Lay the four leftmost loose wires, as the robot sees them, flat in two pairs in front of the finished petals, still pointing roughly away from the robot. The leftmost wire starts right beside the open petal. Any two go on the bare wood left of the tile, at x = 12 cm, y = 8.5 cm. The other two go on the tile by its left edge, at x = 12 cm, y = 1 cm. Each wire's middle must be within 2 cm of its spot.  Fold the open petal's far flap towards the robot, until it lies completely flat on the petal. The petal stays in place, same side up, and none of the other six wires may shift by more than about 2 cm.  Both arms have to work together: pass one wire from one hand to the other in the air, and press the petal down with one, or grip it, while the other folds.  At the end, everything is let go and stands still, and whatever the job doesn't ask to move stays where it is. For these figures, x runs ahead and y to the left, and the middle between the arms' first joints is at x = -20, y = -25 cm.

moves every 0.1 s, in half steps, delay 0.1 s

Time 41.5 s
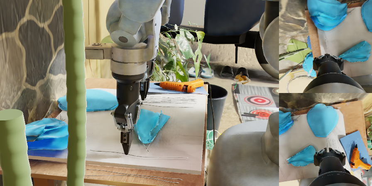C520 R503605527496600501535500594014e551495597 L491608448497600501535500594001e517473383

R503516499
R505516498
R503512499
R501510498
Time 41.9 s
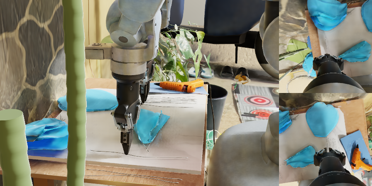C520 R503607527496600501535500594014e550496596 L491608448497600501535500594001e517473383

R503512499
R504512497e494498495
R503510499e493496496
R500504500
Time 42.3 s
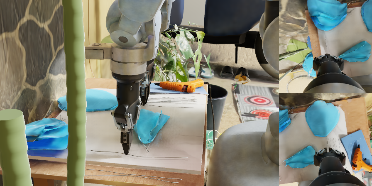C520 R503609526496600501534500594014e550496595 L491608448497600501535500594001e517473383

hold
hold
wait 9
R501504503500498500495 L500500500500500500514
R502506501500498500495 L500498500500500500513
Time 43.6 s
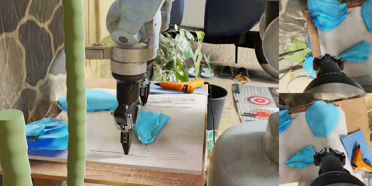C520 R503609526496600501534501594012e550495595 L491608448497600501535500594002e517473383

R502506501501500498493 L503486508501498503510
R502506501501500498495 L503476515
R503494504 L509466536504496506500e496486500
R504482504 L508462547504496511500
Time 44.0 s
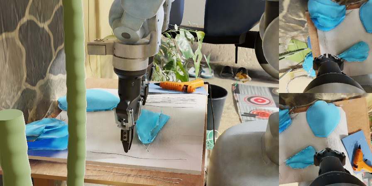C520 R503609526496600501534500594001e549495595 L491604451493600501532501595012e517472383

R503460504 L517462556504498511500
R498444499 L518464558506496510500
R484438487 L516464562508496511513
R478440478 L517466560505496512513
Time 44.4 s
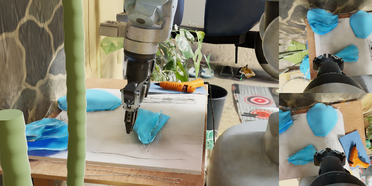C520 R504601527498600502534499594001e548492596 L492597461484599504529501596016e515472385

R465456462 L520470562505496512510
R456472453 L519474564505496512500e492530521
R453482451499502502500 L519478564505494512500e491536527
R451482455 L522480567505494512500
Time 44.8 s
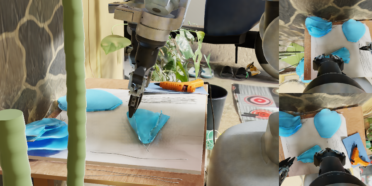C520 R497595518497600501534500594001e543491591 L495592473475597505524501597025e513476390

R451482455 L520480566504496513500
R452482453 L519482564504496513500
R451484455 L519484564504496511500
R455484457500502500500 L519484559504496511500
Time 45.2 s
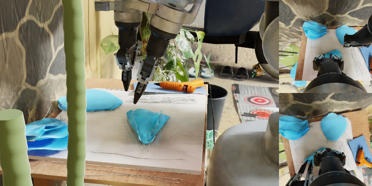C520 R488592508497600501534500594001e537491582 L497588485465593506520501598025e509482398

R468488475 L513488540503498508500e489524535
R483494494e499508488 L513492531502498505500
R495498502e504508500 L509492531501496507500
L510494534502498505500
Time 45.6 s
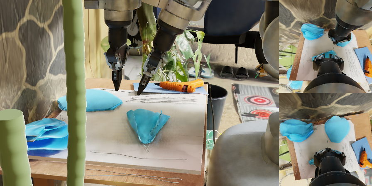C520 R484591505496600501535500594001e535491577 L499585493459591507517501599025e506486406

L508496524502498505500
L503496513e484490528
L507500513e483486529
L500500513500500504500
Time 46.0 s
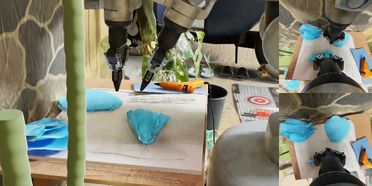C520 R484591505497600501535500594001e535492577 L500585497457590507516500599025e504488412

L502500514
L505502512501498503500
L503502513500498504500e485488535
L504504509e482480536
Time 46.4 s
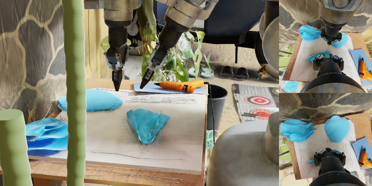C520 R484591505497600501535500594001e535492577 L501585500454589507514500599025e503487416

L498500504
hold
hold
hold
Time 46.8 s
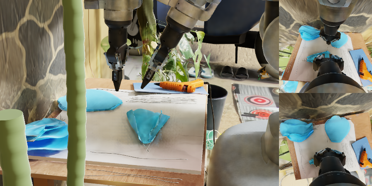C520 R484591505497600501535500594001e535492577 L501585500453588507514500599025e501486420

L503510499
L505518498
L510522498
L508516497e495496513
L504514500500500500494e493492514
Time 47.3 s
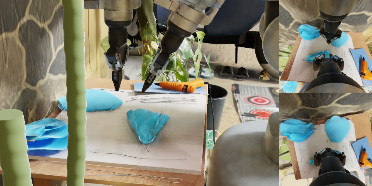C520 R484591505497600501535500594001e535492577 L502588500454588507514500599025e501487420

L497512501500500500494
L500514500500500500490
L501512498500500500493
L503510499
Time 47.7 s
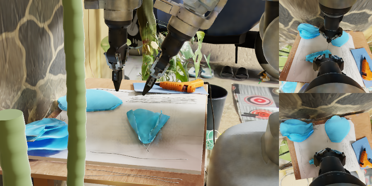C520 R484591505497600501535500594001e535492577 L502590500453588507514500599016e500486422

L502508501
L502506501500500500491e495494509
L502502501500500500494e495492509
L498500499500502500493
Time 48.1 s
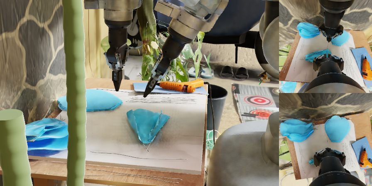C520 R484591505497600501535500594001e535492577 L502591500453588507514500599006e500486423

L500500500500500500495
L501500498498500499495
hold
hold
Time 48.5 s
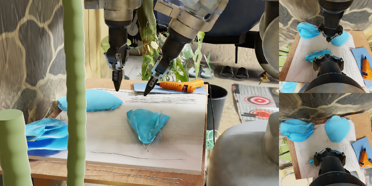C520 R485591505497600501535500594001e535492577 L502591500454588507515500599001e500486423

hold
L500500500500500500504
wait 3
R499500502500500500515
R499498502500500500515
R501500503500500500512
R500500500
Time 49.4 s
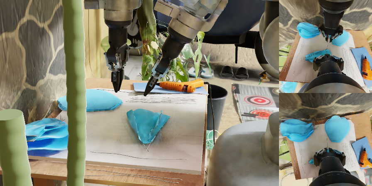C520 R484591505497600501535500594015e535492577 L502591500454588507515500599001e500486423

hold
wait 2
R501486498
R501472498
R498478499 L500502473
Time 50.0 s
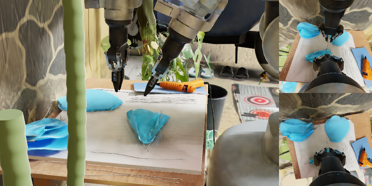C520 R485588505497600501535500594015e535491577 L502591500454588507515500599001e500485421

R497490501 L503504445
L508508428500498500500
L510506431
R511504496494496504500 L512508432499498497500
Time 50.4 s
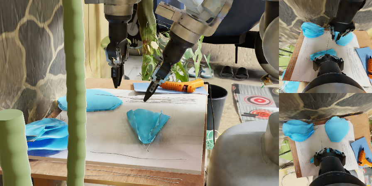C520 R485587505497600501535500594015e536491580 L502593488453588507514500599001e503484412

R521508490486490506500 L510506431e529498429
R539516484478482507500 L508508435500498500500e534500428
R550518481473476509500 L514512433
R557520480471474508495 L515516436
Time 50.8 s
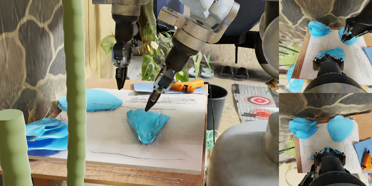C520 R489589502491599486524516596015e541492587 L503594475453588506513500599001e508482400

R558520478471474508495 L512520432501498498500
R559520476470476505492 L512524432e543498437
R560522479469476504493e557516547 L512524432e547500439
R551522483472478502495 L511524434499496497500
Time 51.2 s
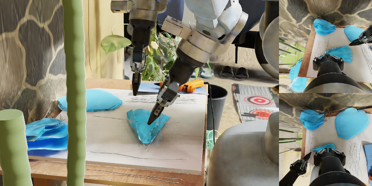C520 R499592498489592463504538593003e551494598 L504598462453588506512500599001e514480389

R544524489478484500500 L507522441
R526516493487490500500 L506516458
R515512501 L506516467
R504504500e484480501 L505518473e524504479
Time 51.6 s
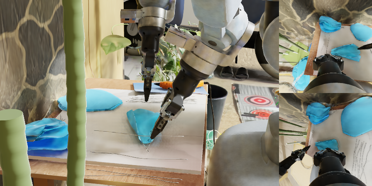C520 R504595496493588453497547588000e556495602 L505601454453588505511500599001e520478382

R503504499e479476501 L504520471e524506479
L504516475
L502508487
L502508492
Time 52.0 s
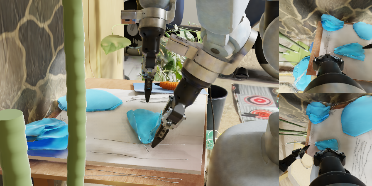C520 R505595496493588453497547588000e554492602 L505604449453588505511500599001e523479379

Re485482499 L504512493
Re483478498 L503514490
L504512493
L503512495
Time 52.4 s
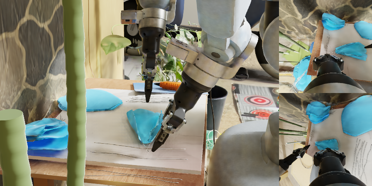C520 R505595496493588453497547588000e553491602 L505606448453588505511500599001e523479379

L503512495
L504508497
Re489484499 L503504499e509508496
Re489486499 Le509506496
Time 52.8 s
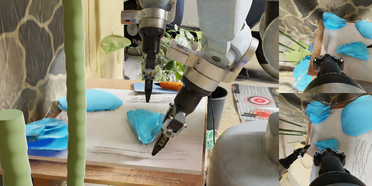C520 R505595496493588453497547588000e553490602 L506607447453588505511500599001e524480379

hold
hold
hold
L500498500500500500514
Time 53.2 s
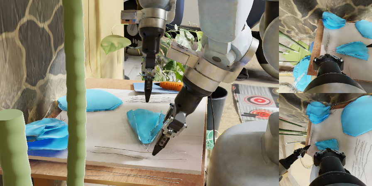C520 R505595496493588453497547588000e552489602 L506607447453588505511500599001e524480379

L500498500500500500508
L496486507502498496505
L494474517505498494500
L477466540514496489500
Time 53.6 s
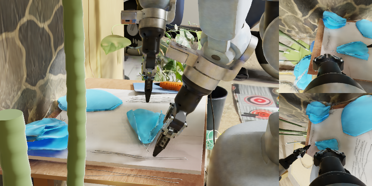C520 R505595496493588453497547588000e552489602 L505606448456589505510499600007e525478378

L472468555521496481500
L459468562523496480495
L456472561522494482495
L455476558522496482500
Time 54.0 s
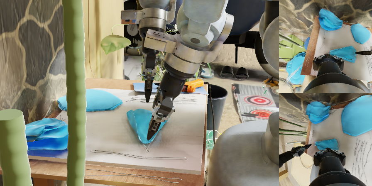C520 R505595496493588453497547588000e552489602 L501601459470594518505483598000e526474375

L456476556522498482500e504496496
L466482532513498491500e506500496
L473488527513496493500
L486492531513498487500
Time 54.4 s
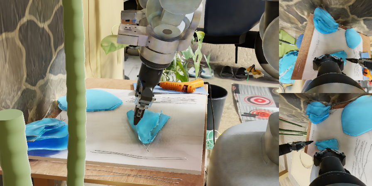C520 R505595496493588453497547588000e552489602 L497598468480593529501470596000e525472375

L473488531512500490500
L476490526510500494500
L483494520509500496500
L486496518506500496500
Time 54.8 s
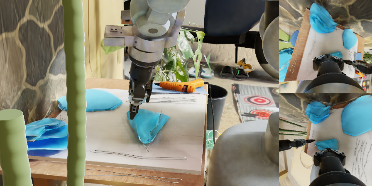C520 R505595496493588453497547588000e552489602 L493596472486592536499464593000e524472376

L488494519506500496500
L488494519506500496500
L487496516506500496500
L489496517506500496500
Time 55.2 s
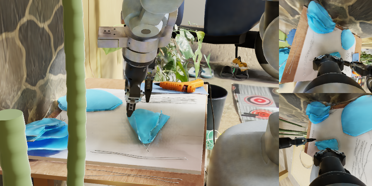C520 R505595496493588453497547588000e552489602 L492596475488591540497460592000e524473377

L491496513506500496500
L493496510
L496498504
L497498505
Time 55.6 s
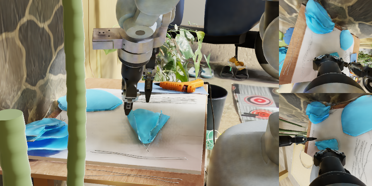C520 R505595496493588453497547588000e552489602 L491595476490590542497458591000e523473377

L497498505
L500498504
L500498504
L498498504
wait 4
R500524500 L503510499
R500548500500498500500 L504520497500498500500
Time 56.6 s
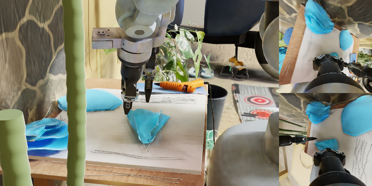C520 R504596495492588452496547588000e551490601 L490595477490590542497457590000e523473377

R505556503 L507526495
R506548505 L509526496
R503532504 L510520498
R504524502 L512516499
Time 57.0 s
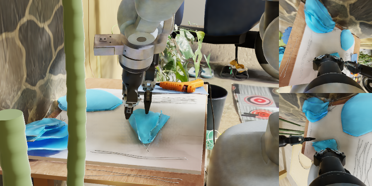C520 R505605496493588453496547588000e551492599 L491599478489590542496457590000e522475378

R502516501e490494493 L514512498
R504512500e488492494 L518508500
R500506504 L526506502
R500504504 L531504505
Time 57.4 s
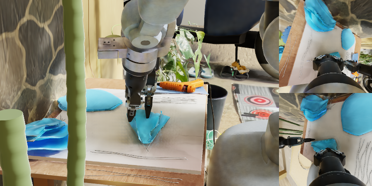C520 R505607495493588452496548588000e550492597 L494600478489590542496457590000e522476379

R500502504 L532506503
L532506503
L529512501
Re488488496 L529518501
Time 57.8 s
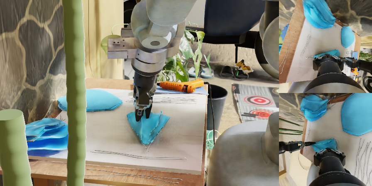C520 R505607495493588452496547588000e549492597 L499601479489590542496457590000e523477379

Re487486495 L522520500
L518520500
L510516498e506516501
L506514496e506514501
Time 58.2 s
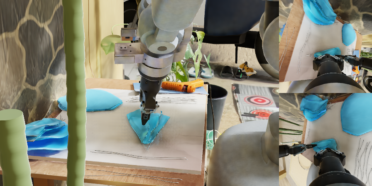C520 R505607496493588453496547588000e548491597 L502604480489590542496457590000e523479379

L504510497
L500508496
R500498500 L499504497
R500494500e489486499
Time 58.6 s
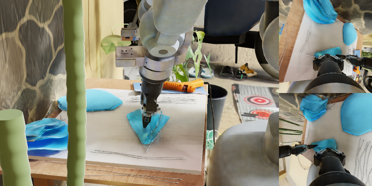C520 R505607496493588453496547588000e548490597 L502605480490590542496457590000e523480379

R500490500e489482499
R499484497
R501480494 L501500498
R500480496 L501496498
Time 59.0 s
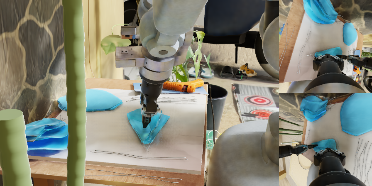C520 R505605496494588453496547588000e547488597 L502606480490590542496457590000e523480379

R499484497 L500496500
R497484496 L500486500
R497482496 L498476499
R497484496 L499480502
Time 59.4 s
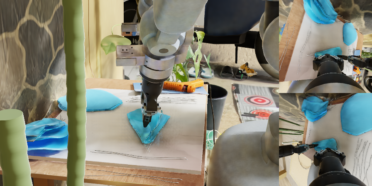C520 R505603496494588453496547588000e547487598 L502604479490590542496458591000e524479379

R497490496 L499490502
R497494496
R497494496
R497494496
R497494496
R498496499
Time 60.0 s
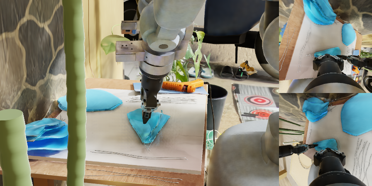C520 R505602496493588453496547588000e547486599 L502603480489590542496457590000e524478378

hold
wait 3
R501474503 L497474496497500501500
R501450507504500500500 L495448493
R497440519510500503535 L484436487493500501536
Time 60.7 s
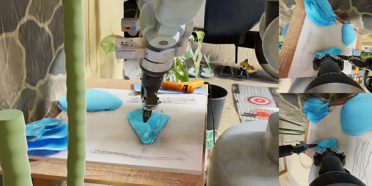C520 R505598497494589454497546589000e547483600 L502598478489591540496459591000e525476377

R500442527513498502535 L479442476487500500536
R504448536515498501540 L472444475487502500540
R502446537517498502540 L472444472488502501540
R502446535515500501540 L470446471487500503540e513484487
